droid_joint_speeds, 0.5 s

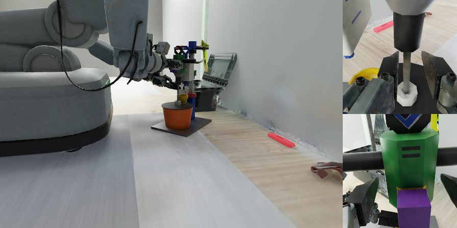R joints -27 38 -82 105 28 35 41, 337 -11 281, 72 68 -14, 69 -72 0, 73. L joints 88 -69 -7 -95 -2 -11 19, 335 -10 189, 65 -70 -30, -73 -69 0, 25. Camera 107 -903 331, 21 94 -27, 98 -22 0

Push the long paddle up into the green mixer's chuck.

[-0.19, -0.24, 0.08, 0.11, -0.20, 0.09, -0.02, 0.27, 0.21, 0.16, -0.10, -0.16, -0.07, -0.08, 0.01, 0.66]
